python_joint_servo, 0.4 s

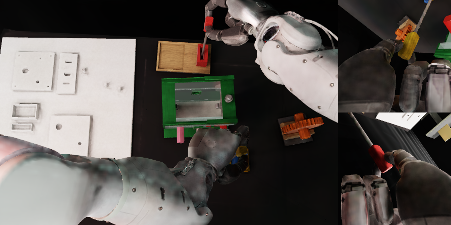R joints 106 -22 -38 63 -35 -11 0, 636 -38 219, 10 63 -77, -99 15 -1, 14, tips -40 -86 194, -38 -106 194, -20 -78 101, 0 -78 92, 18 -85 81. L joints 128 -2 -52 118 -31 -50 -31, 352 -112 183, 3 -52 -85, 100 2 2, 16, tips -45 85 193, -43 109 193, -20 76 99, 0 77 93, 18 84 83. Camera 248 51 965, 24 0 -97, 0 -100 0
right.servo_j([1.858, -0.386, -0.665, 1.104, -0.617, -0.189, -0.005])
right.gripper.move(0.014)
right.move_thumb(-0.040, -0.086, 0.194)
right.move_index(-0.038, -0.106, 0.194)
right.move_middle(-0.020, -0.078, 0.101)
right.move_ring(0.000, -0.078, 0.092)
right.move_little(0.018, -0.085, 0.081)
left.servo_j([2.242, -0.036, -0.903, 2.067, -0.539, -0.880, -0.534])
left.gripper.move(0.016)
left.move_thumb(-0.045, 0.085, 0.193)
left.move_index(-0.043, 0.109, 0.193)
left.move_middle(-0.020, 0.076, 0.099)
left.move_ring(0.000, 0.077, 0.093)
left.move_little(0.018, 0.084, 0.083)

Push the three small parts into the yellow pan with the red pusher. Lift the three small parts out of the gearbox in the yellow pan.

right.servo_j([1.854, -0.385, -0.665, 1.102, -0.618, -0.191, -0.004])
right.gripper.move(0.040)
right.move_thumb(-0.046, -0.075, 0.199)
right.move_index(-0.041, -0.117, 0.198)
left.gripper.move(0.000)
left.move_index(-0.043, 0.109, 0.192)
